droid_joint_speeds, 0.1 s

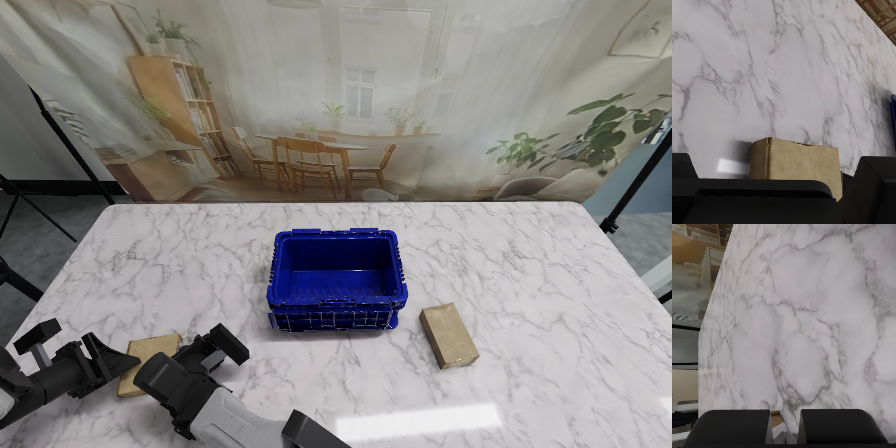R joints 63 145 108 0 35 92, 348 341 18, 80 34 -49, -29 -51 -81, 0. L joints 53 108 66 -28 48 19, 305 430 39, 73 -28 -63, 18 -81 56, 43. Camera 102 -10 715, 68 1 -74, 2 -100 0

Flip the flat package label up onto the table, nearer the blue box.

[-0.01, 0.00, 0.04, -0.04, 0.02, 0.02, 1.00, -0.03, -0.23, -0.02, -0.23, 0.00, -0.02, 0.42]
